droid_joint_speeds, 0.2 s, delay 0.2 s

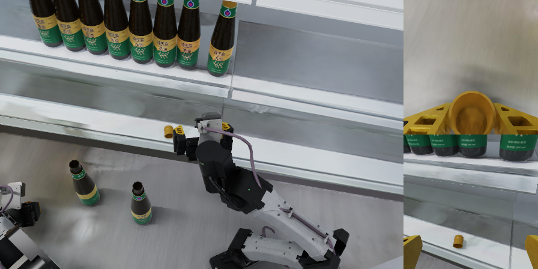R joints 34 52 63 -30 46 14, 287 -176 390, 95 -21 -22, -22 -98 -2, 93. L joints 27 106 59 -16 30 33, 396 339 51, 57 -27 -77, -27 -95 13, 33. Camera -130 81 1108, 46 -30 -84, -41 -91 10

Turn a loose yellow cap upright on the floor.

[0.51, -0.11, -0.40, 0.11, 0.31, 0.20, 0.00, -0.08, 0.00, 0.24, -0.57, -0.30, -0.03, 1.00]
